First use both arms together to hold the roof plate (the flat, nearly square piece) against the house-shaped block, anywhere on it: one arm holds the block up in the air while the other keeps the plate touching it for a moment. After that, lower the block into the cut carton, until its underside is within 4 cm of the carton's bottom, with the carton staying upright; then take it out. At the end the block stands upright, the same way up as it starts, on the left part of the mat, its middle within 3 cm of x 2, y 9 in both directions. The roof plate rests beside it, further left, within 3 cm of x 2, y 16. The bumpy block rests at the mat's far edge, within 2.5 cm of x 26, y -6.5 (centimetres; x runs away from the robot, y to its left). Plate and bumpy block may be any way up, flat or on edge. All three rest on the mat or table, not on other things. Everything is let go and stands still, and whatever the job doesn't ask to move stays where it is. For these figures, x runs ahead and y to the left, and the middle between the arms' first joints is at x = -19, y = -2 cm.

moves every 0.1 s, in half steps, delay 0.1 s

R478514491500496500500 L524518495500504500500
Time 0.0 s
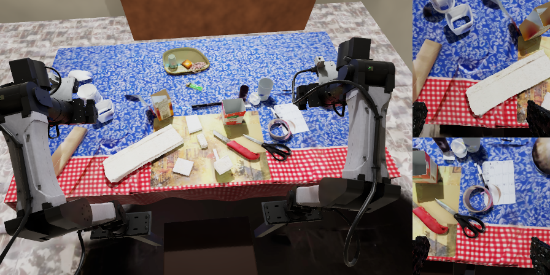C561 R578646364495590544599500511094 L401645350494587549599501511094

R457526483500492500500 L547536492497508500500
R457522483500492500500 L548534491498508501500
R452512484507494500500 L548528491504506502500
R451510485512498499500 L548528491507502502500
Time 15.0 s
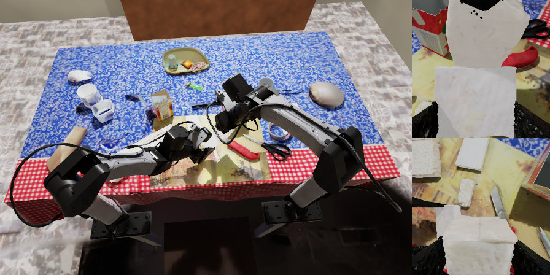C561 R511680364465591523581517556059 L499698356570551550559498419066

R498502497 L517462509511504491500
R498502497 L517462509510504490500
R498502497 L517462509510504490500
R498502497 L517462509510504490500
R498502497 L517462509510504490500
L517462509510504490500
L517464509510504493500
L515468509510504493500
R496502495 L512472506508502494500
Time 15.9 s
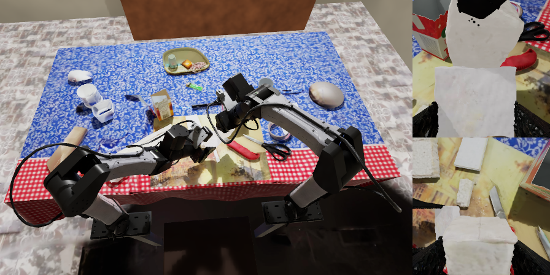C561 R512680365465591524582517555059 L500697356571550550558499418066

R496502495 L509474505507502492500
R496502495 L509476505507502492500
R497498500500504500507 L503476500499488496507
R498494504503508500500 L495478496490474497500
R501488512504512499500 L479478489483460501500
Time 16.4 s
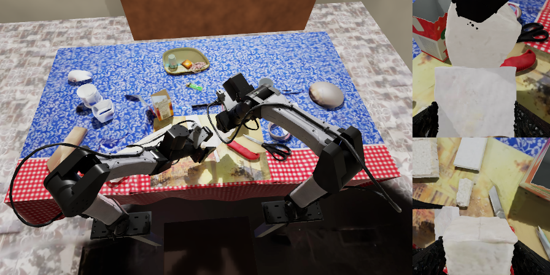C561 R512681364466591523582517555059 L501696355570550551560497420066

R500482520506516501500 L458480482480452503500
R505474529508520501500 L435490477475446507500
R512470539510522500500 L412512474469442512500
R521470547512524496500 L398536472463440518500
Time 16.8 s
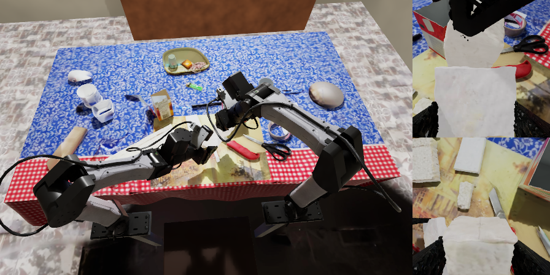C561 R511678366464590525584519552059 L498690352563551558572490431066

R527470555511524494500 L391548470462440519500
R536476560511526491500 L387554468461440522500
R543480565511528491500 L385554465461440522500
R544486564511528491500 L384552463464440522500
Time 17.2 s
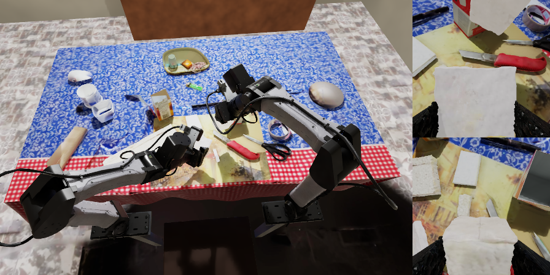C561 R512674372465589530587519546059 L488693348547563562586483452066

R543488565513528490500 L384548463464440522500
R541492567513526490500 L384544463467440523500
R541494567513526490500 L382540462467440523500
R541494569514528492500 L380538459468442524500
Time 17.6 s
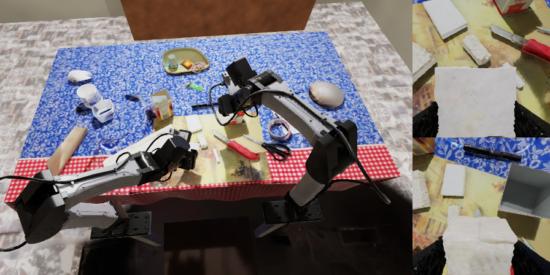C561 R516675380470589534591516539059 L476698343528575559596481479066

R541494572515528493500 L379536457468442524500
R538492572518528494500 L376536457468442524500
R535490574519528495500 L373534456467442526500
R529488574521528494500 L370534456468442527500
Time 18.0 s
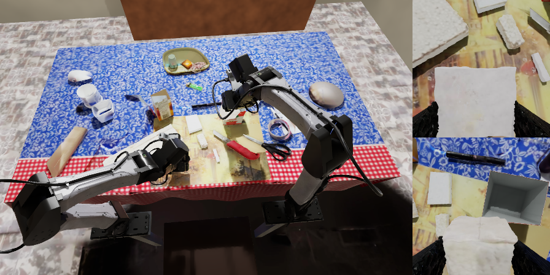C561 R519677385474590535594515532059 L467701339515583553598483500066

R526486573522528496500 L372532455468442527500
R525486569524528495500 L382546455471450528500
R526486563525528496500 L393558456474458525500
R524484557522524496500 L411554460478468524500
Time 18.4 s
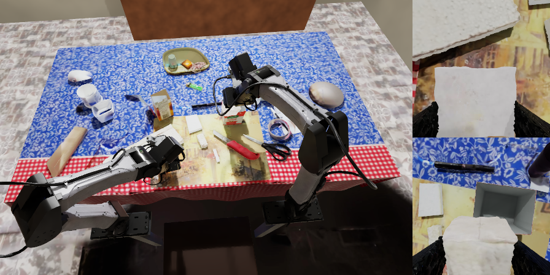C561 R520678390478589540596513525059 L457704337501589546596486525066

R524484555520524497500 L423566459481478525500
R526488550519522495500 L434570460483486523500
R523486550519522495500 L439570464484490522500
R522484549520520497500 L447562470487490520500
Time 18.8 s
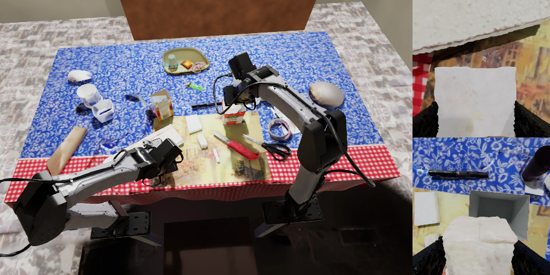C561 R521679392480588542597512521059 L454711335497591542595490529066

R521484544519520495500 L450550475491492517500
R521484544519520495500 L450546475491492517500
R523486543518520497500 L449544473491492517500
R522486541518520497500 L449546473489492519500
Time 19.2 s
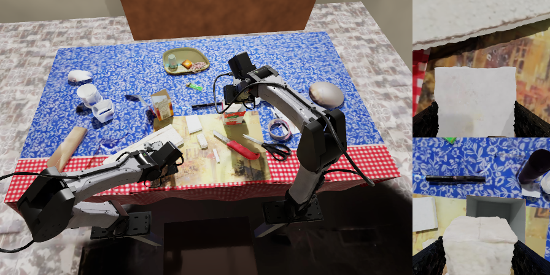C561 R521679393481588544598512518059 L454714335497590542595489530066

R522486541519520495500 L448546472489492519500
R522486541519520495500 L447544470489492519500
R520488540516518495500 L447538470489492519500
R520490535516516495500 L447532470489492519500
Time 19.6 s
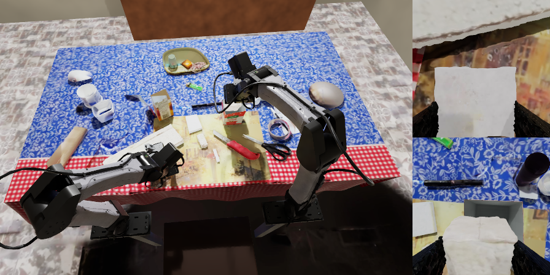C561 R522679395482587546598512516059 L454717335498590543595489530066

R518490534516514495500 L447530470489492519500
R518486534516514495500 L444528467489492521500
R519486531515514496500 L443530466489492521500
R519486531515514496500 L443530466487492523500
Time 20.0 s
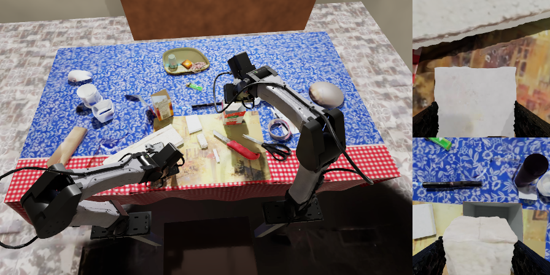C561 R522679395483587546598511515059 L455717336498590543595488530066

R519486531515514496500 L443530466487492523500
R519486531515512496500 L443530466487494523500
R519486531515512496500 L444528467489494521500
R519486531515512496500 L444526467489494521500
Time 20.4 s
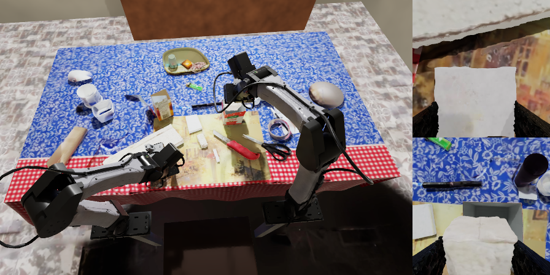C561 R522679395483587546598512515059 L455717336498590543595488530066

R519486531515512496500 L444526467489494521500
R519486531515512496500 L444526467489494521500
R518488527514512495500 L444526467489494521500
R515492519509510495500 L444526467489494521500
R509496511505506496500 L447522470489494519500
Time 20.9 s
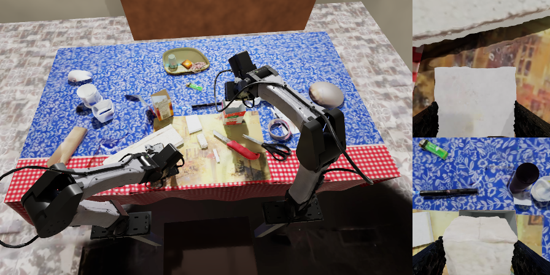C561 R523677398486585551599510512059 L453719334496591541595490530066

R505498506 L457514480492494516500
R504498505 L469506486495496514500
R504498505 L472506486494496512500
R504498505 L473506485494496512500
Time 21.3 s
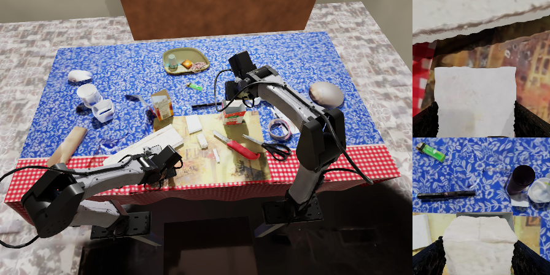C561 R524677398487585551599509511059 L451720334494591540595492532066

R501498504 L475506487496498511500
R501498504 L476504488496498511500
R500498503 L476506488496498511500
R500496503 L476506488496498511500
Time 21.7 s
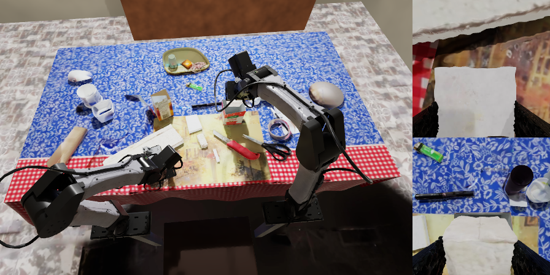C561 R524678399488585551599508510059 L451720333494591540594493532066

R500496503 L476506488496498511500
R500494503 L476506488496498511500
R500494503 L475504487496498511500
R500496503 L475504487495498509500
R500494503 L477504487496498508500
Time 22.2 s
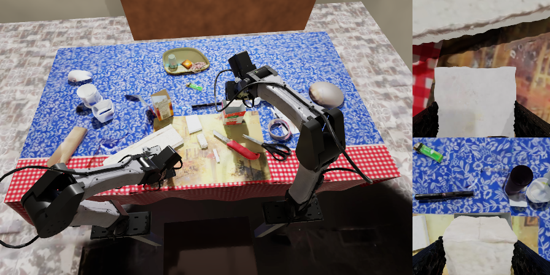C561 R524678399488585551599508510059 L450720333492591540594495532066

R500494503 L480502487496498505500
R500496503 L483502488496500505500
R498496501 L483502488496500505500
R500496503 L486502488496500505518
